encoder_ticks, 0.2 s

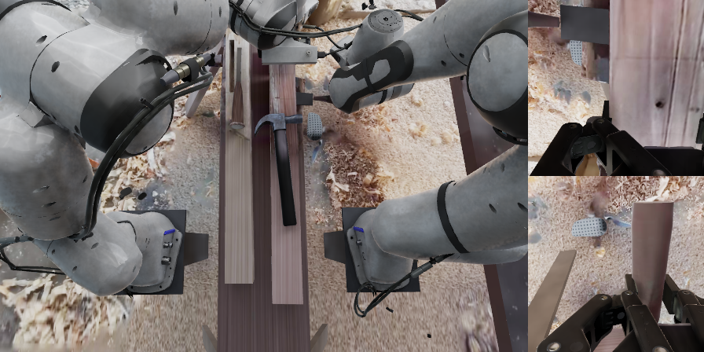R joints -5 12 13 -152 -9 163 -67, 413 -256 20, -1 0 -100, -99 12 1, 31. L joints -39 27 1 -110 1 139 -40, 501 -61 94, 4 0 -100, 1 100 0, 72. Camera -11 -13 888, 21 1 -98, -1 -100 -1
1991,2188,2201,323,1943,3905,1282,31,1603,2359,2058,796,2064,3630,1590,72

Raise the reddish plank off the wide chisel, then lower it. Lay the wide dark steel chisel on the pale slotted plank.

1987,2184,2204,323,1946,3903,1276,0,1599,2316,2061,793,2073,3609,1583,32
